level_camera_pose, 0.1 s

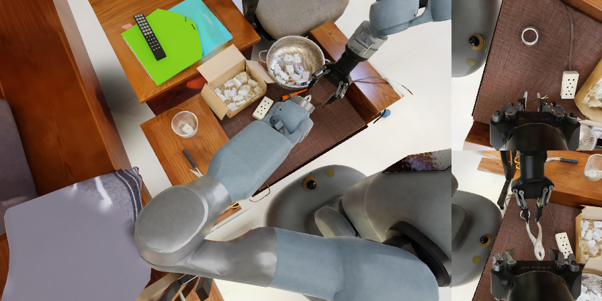R 288 731 357, -32 89 -31, -71 -1 71, 68. L 216 802 294, 25 92 32, -80 1 60, 25. Camera 959, 0 97 24, 100 0 0
R572683339468589469429499571068 L554700324525592532420501560025

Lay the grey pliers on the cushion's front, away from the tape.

R565683339475591468421500561060 L554701325526591532421501561000
